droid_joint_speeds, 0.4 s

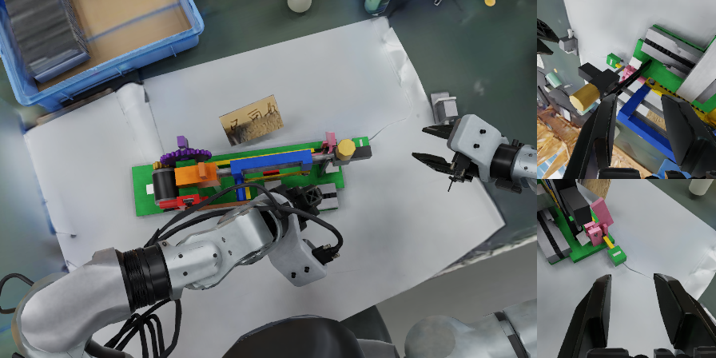R joints -64 -104 101 5 80 -33 44, 258 -270 115, 57 58 -58, 73 -68 5, 34. L joints -123 47 -97 -29 -13 13 -39, 227 -68 158, 19 -52 -83, -9 84 -54, 36. Camera 155 4 824, 17 -5 -98, -30 -95 0

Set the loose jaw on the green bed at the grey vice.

[0.20, 0.08, 0.16, -0.07, 0.18, -0.27, -0.41, 0.59, 0.18, 0.19, 0.10, 0.21, -0.13, -0.23, 0.16, 0.56]
